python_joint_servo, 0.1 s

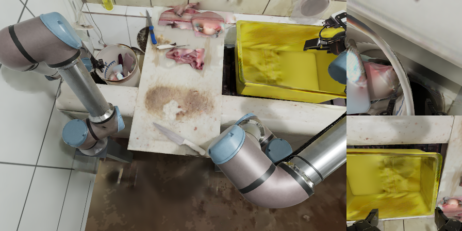R joints 44 -126 110 -93 -69 -40, 377 -502 424, 47 2 -88, 2 100 4, 88. L joints -59 -115 -130 -26 87 4, 456 542 -64, 2 -5 -100, -46 89 -5, 46. Camera -147 5 1063, 30 2 -95, 10 -100 1
right.servo_j([0.767, -2.194, 1.921, -1.631, -1.208, -0.701])
right.gripper.move(0.088)
left.servo_j([-1.033, -2.013, -2.264, -0.447, 1.525, 0.075])
left.gripper.move(0.046)

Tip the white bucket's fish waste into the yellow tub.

left.servo_j([-1.035, -2.060, -2.268, -0.396, 1.525, 0.073])
left.gripper.move(0.035)
